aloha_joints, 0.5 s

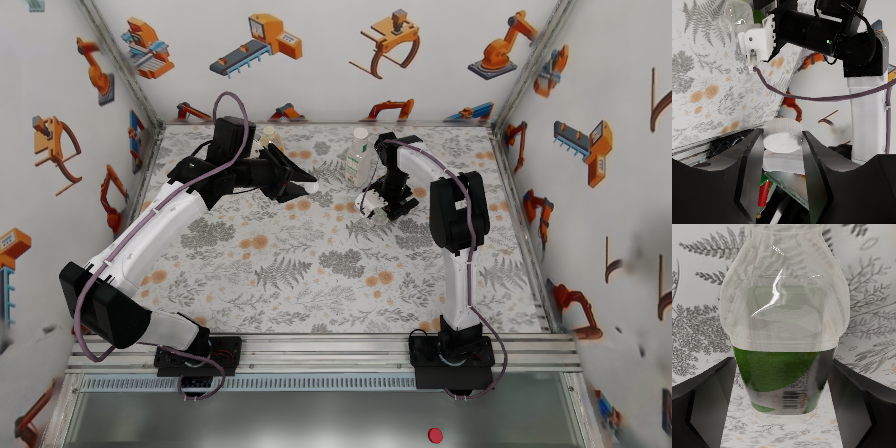R joints 18 125 99 -66 -4 -110, 410 -203 33, -6 5 -100, 79 61 -2, 73. L joints -29 81 80 -39 20 -74, 301 39 289, 45 -66 -60, 38 -46 80, 31. Camera -168 -19 944, 49 -1 -87, -1 -100 1
[-0.501, 1.421, 1.401, -0.687, 0.354, -1.284, 0.32, 0.309, 2.188, 1.724, -1.145, -0.069, -1.913, 0.76]

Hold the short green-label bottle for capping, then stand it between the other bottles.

[-0.501, 1.421, 1.401, -0.687, 0.354, -1.284, 0.21, 0.312, 2.187, 1.703, -1.118, -0.072, -1.917, 0.76]
